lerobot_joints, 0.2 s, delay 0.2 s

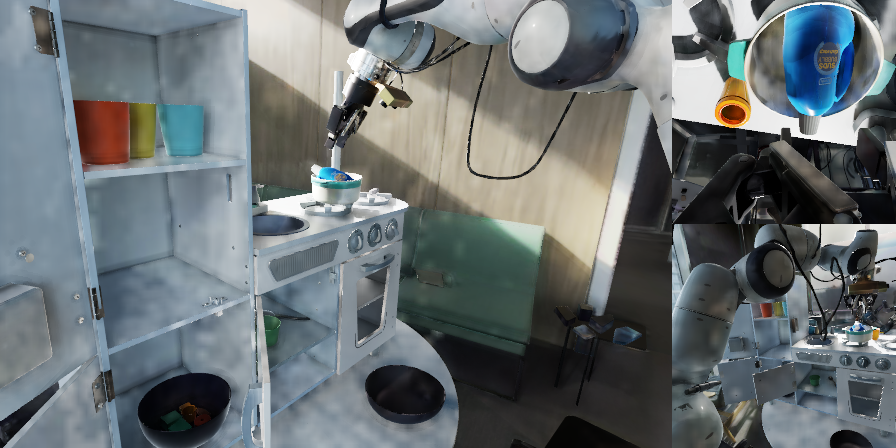R joints -10 27 -9 -67 22 115 -43, 771 -161 613, 40 15 -90, -34 94 1, 52. Camera 56 490 677, 71 -66 -26, -67 -74 4
{"j1.pos": -10.0, "j2.pos": 26.8, "j3.pos": -8.6, "j4.pos": -66.9, "j5.pos": 21.6, "j6.pos": 114.6, "j7.pos": -42.9, "grip.pos": 59}

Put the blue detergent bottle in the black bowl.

{"j1.pos": -10.6, "j2.pos": 29.6, "j3.pos": -6.0, "j4.pos": -70.4, "j5.pos": 25.9, "j6.pos": 125.0, "j7.pos": -45.8, "grip.pos": 50}
